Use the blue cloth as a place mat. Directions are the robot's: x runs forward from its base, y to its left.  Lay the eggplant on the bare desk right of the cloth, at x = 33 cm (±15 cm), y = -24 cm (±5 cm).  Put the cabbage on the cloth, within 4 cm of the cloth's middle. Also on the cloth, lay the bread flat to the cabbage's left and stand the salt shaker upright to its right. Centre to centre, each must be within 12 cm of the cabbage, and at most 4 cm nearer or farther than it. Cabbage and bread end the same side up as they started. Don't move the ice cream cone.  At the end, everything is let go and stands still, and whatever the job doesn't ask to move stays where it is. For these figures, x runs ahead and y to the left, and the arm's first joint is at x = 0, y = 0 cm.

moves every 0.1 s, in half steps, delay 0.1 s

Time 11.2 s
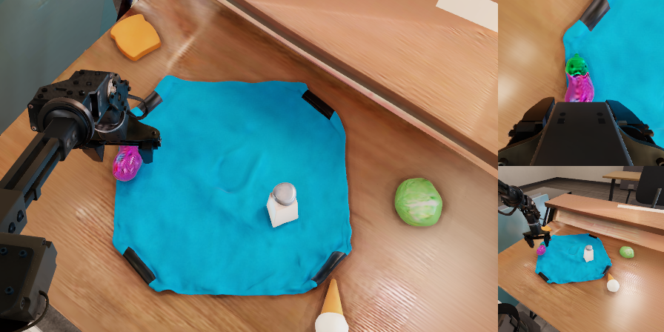C568 R460678327501600500400501503054

R497536496
R499530496
R500522498
R500514498
R500508500498502500460
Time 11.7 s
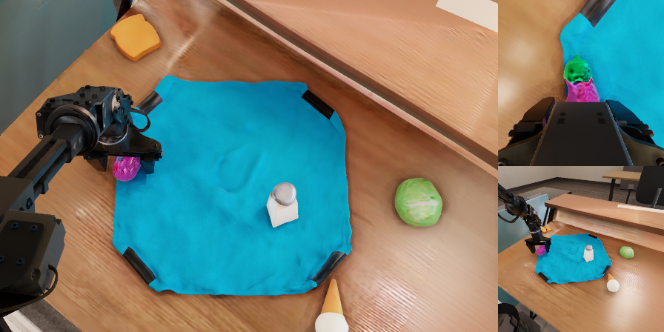C568 R459686326501600499400501505054

R500504498498502500460
R500502500500502500460
R500500500500502500466
R500500500500500500467
R500500500500500500467
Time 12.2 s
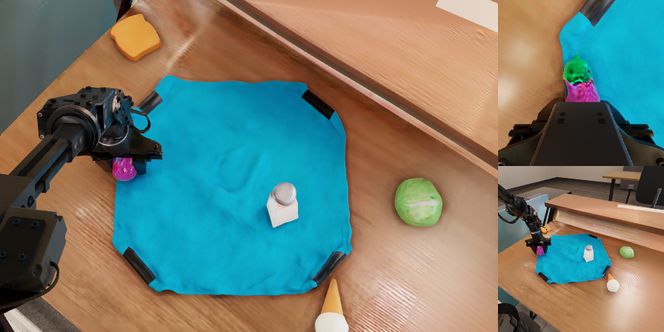C568 R459687326501600499400501506034

R500484500
R500468500
R500458500
R501454504
R501466508
R501482506
R501490504
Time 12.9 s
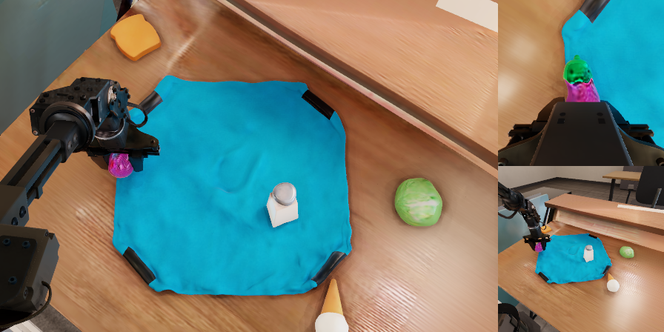C568 R459681325500600497400501506033

R501490504
R501490504
R501490504
R500494502
hold
hold
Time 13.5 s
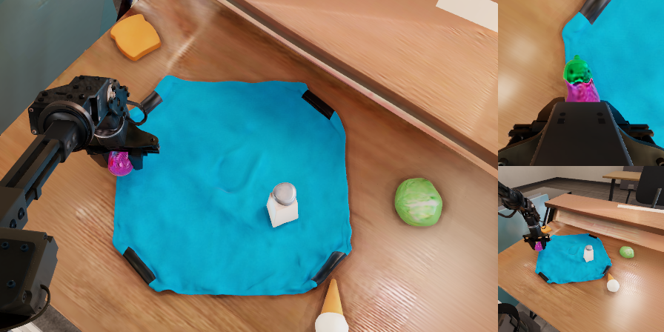C568 R459680325501600498400501506033

hold
R502486500
R504472497
R531458488
R555454476502504500490
R590462462502510500490
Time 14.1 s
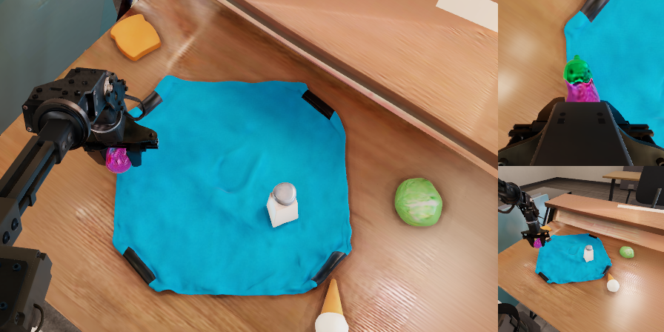C568 R461675324501600497400501504033

R614476448500512500490
R625484441500516502490
R624488435500518502490
R622494435500520502490
R623496437500520500490
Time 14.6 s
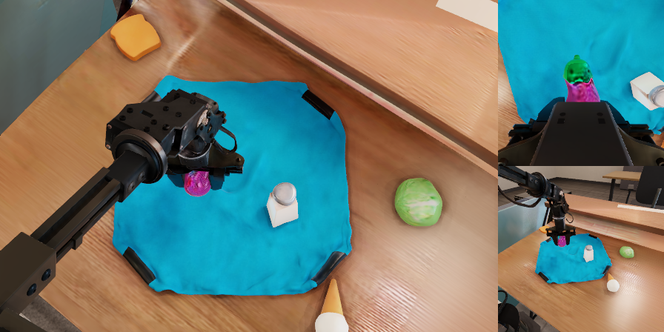C568 R487668313501600498400501509033

R625496437498522500490
R622498435498520502490
R622502433499518504490
R622502433499520504490
R620502433498520502490
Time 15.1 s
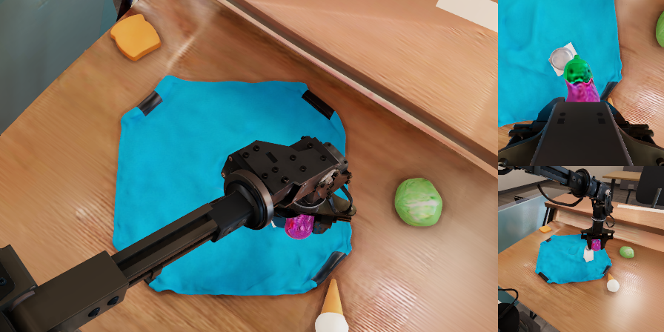C568 R516665300501600499402502519033

R618504434498516502490
R618512434501514504490
R617520436501514504490
R596548445499512504490
R575570454499508504490
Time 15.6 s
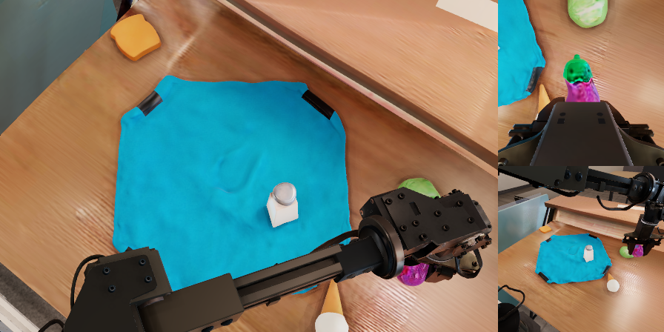C568 R544664287502600499404502529033

R539588473499504506490
R514594486
R501580494
R496566497
R496550497
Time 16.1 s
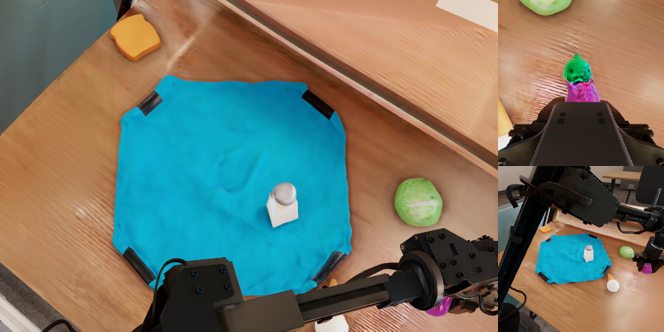C568 R552680282501600498405502531033

R496540497
R496526499
R496518499
R496514497500500502523
R497512496500500502523
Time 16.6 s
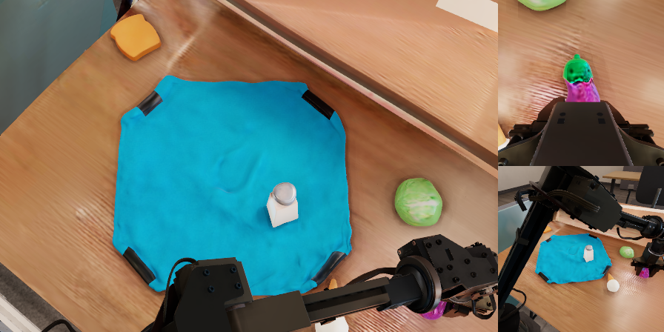C568 R552685282501600498405501531034

R497512496500500502519
R498508498
R498508498
hold
hold
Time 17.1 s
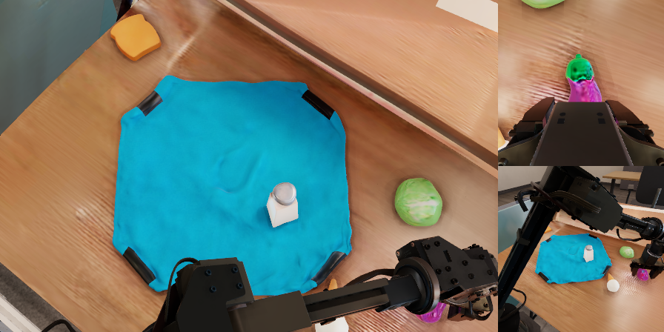C568 R551686282500600498405501531054

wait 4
R500480502
R501462504
R501446540504506497500
R506436578509510493500
R507452612515514490500
R501474641517516492500
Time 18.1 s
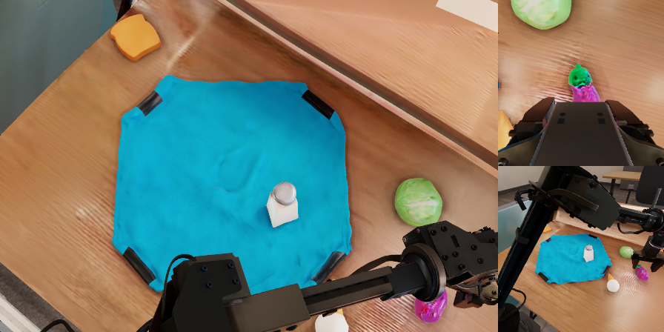C568 R552679288501600501408500539054

R497492628513512494500
R494508604508506499500
R494516563
R495518539502500500500
R494512519
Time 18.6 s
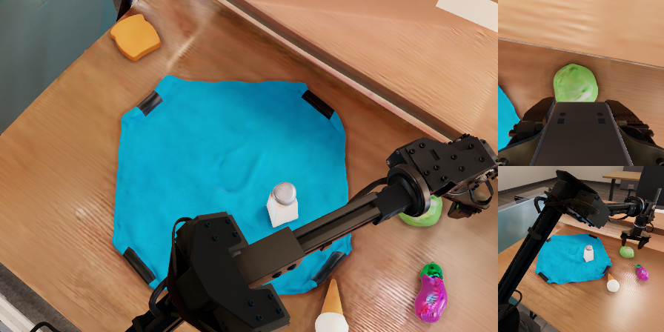C568 R553678312506599510411501546054

R497500510
R501494508
R501494506
R501496506
R501496506
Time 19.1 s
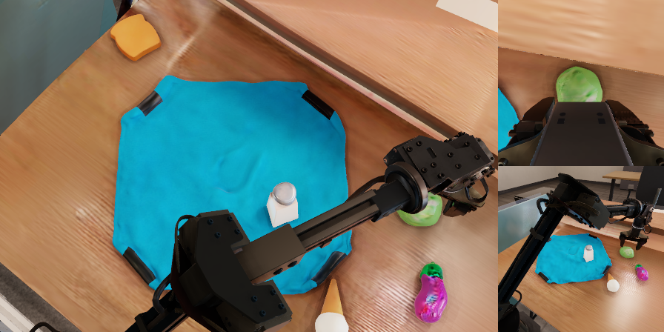C568 R552679313505599510411500546054

R501496504
hold
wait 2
R498510500
R498522500
R496532503
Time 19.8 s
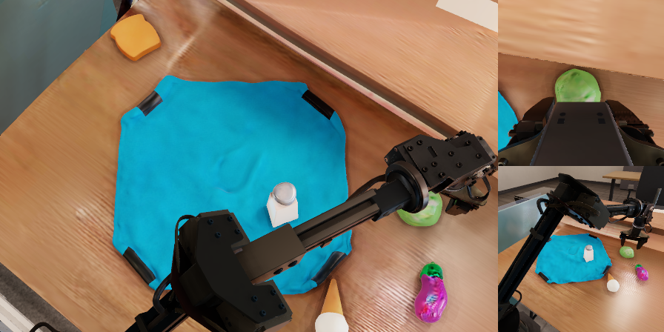C568 R553679314507599511412501547054

R492540501
R492536501
R494528503
R494520503
R496514503
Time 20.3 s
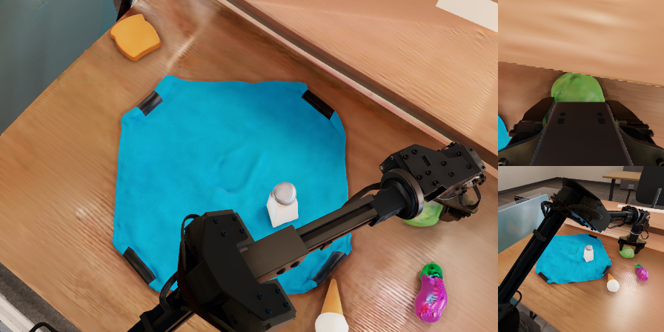C568 R553685314507599511412501547054

R494510503
R496506503
R496504503500498500478
R496502503500498500478
R496504501500498500480
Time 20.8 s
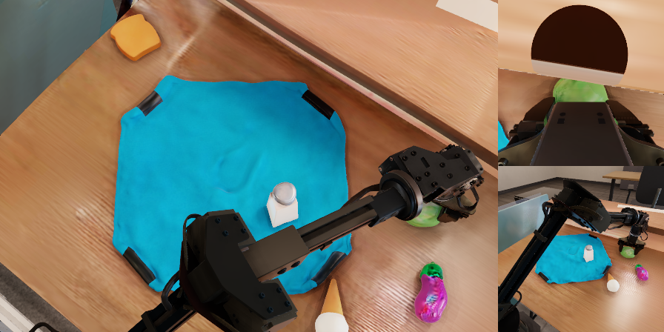C568 R553687314507599511412501547052

R496504503500498500481
R498502500500500500481
R496484501
R496468503
R490460501
R486458502500504500490
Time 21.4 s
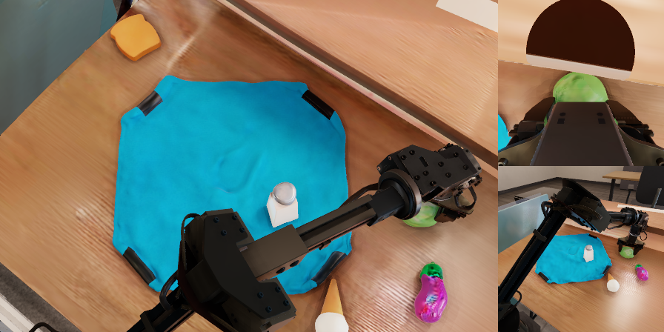C568 R552686314505599510412500547052

R492464503
R500478502
R502490498
R501490496
R502490498
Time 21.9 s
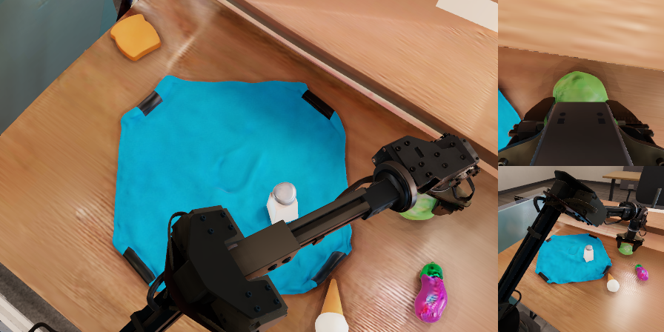C568 R550682314505599510412500548052

R504488497
R504490497
R502494500
R502496500
hold
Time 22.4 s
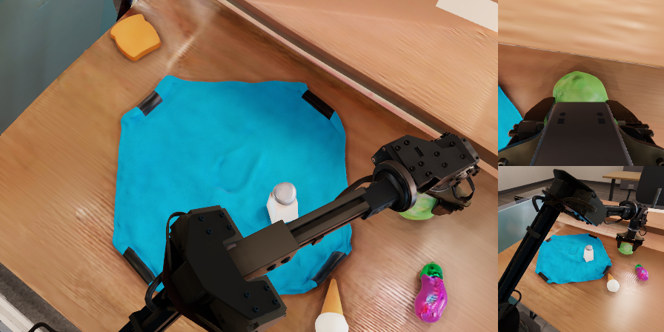C568 R550682314505599510412500548052

hold
R498488498
R492478501
R466462503500510500490
R440454504500516500490
R409450510500526498490
R389450517499536496490
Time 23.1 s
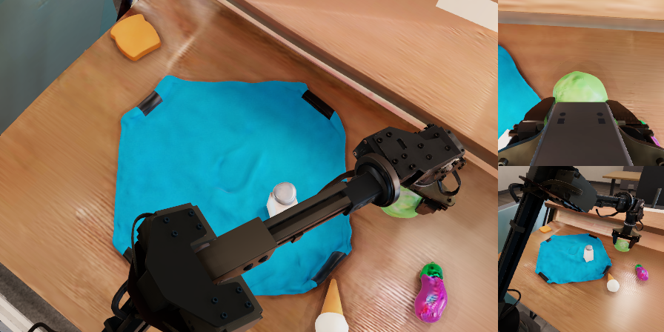C568 R542675313505600509419499559052

R377452518499540496490
R378456520501542496490
R378458520501542496490
R377460518501542496490
R375476519501534496490
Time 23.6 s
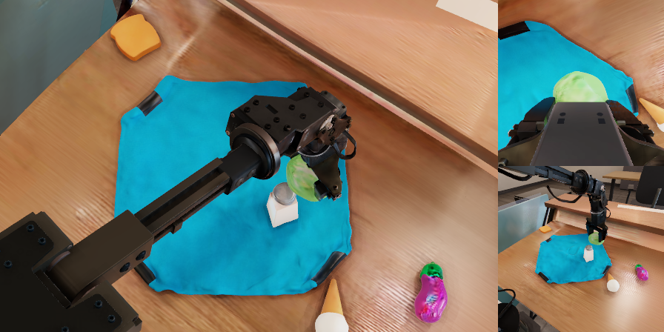C568 R513665316510599504453501588052

R373494517501528496490
R409540514502512498490
R449578513502498500490
R480590503
R492588497
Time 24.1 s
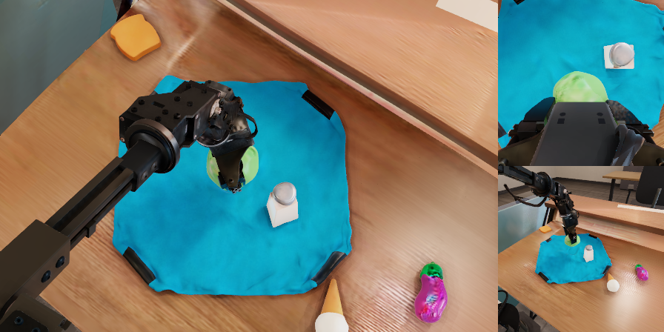C568 R493670320513599505470499595052

R497572496
R499560496
R499546496
R499534494
R499522496
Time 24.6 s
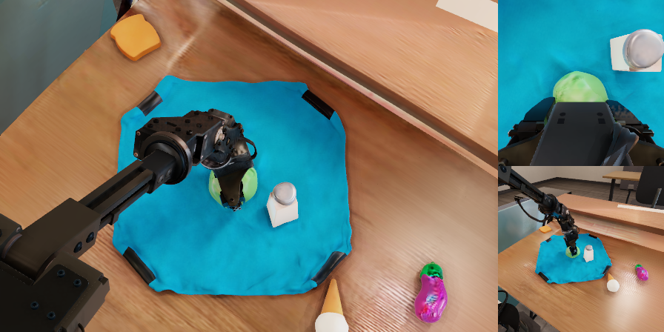C568 R492683319513599504471500596052

R500512498
R500508498498500500514
R500508500
R500508498
R500508498
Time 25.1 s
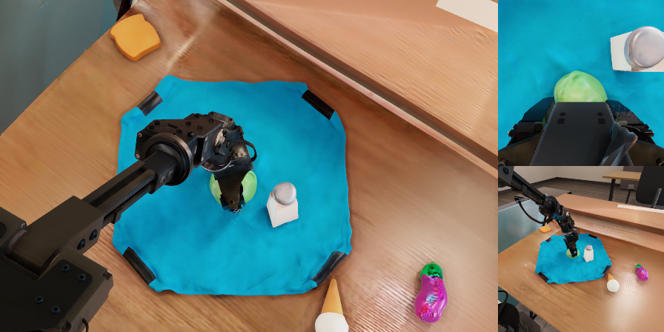C568 R492685319512599503471500596055

R500506498
R500504500
hold
hold
hold
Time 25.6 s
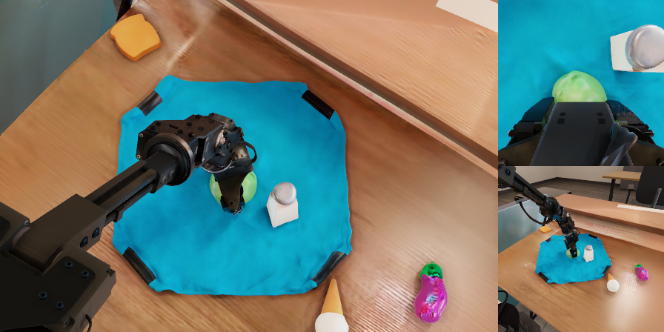C568 R492685319512599503471501596055

hold
R498482502500498500500
R497462504
R480456533498472500500
R465454567498448500500
R447468590494420501500
R440486595490402503500
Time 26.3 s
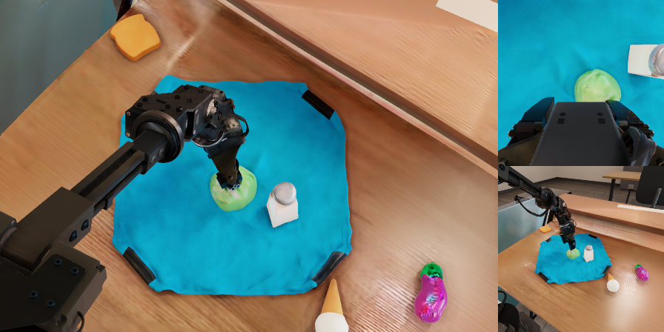C568 R489678326512599502448505585055

R439504589487396506500
R443508584487398508500
R446510580489398508500
R444510582493398507500
R444510580493404507500
